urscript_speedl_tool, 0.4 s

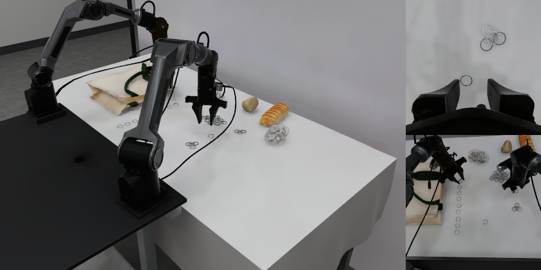R 9 654 1171, 0 100 -4, -95 1 32, 36. L -139 615 1381, 13 96 -26, -98 16 11, 21. Camera 727, 0 52 85, 100 0 0

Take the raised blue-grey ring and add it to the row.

speedl(in_tool([0.003, 0.009, 0.073, -0.03, 0.00, 0.00]), a=5) # right
rq_move(159) # right
speedl(in_tool([-0.181, -0.059, 0.070, -0.39, -0.65, 0.79]), a=5) # left
rq_move(229) # left
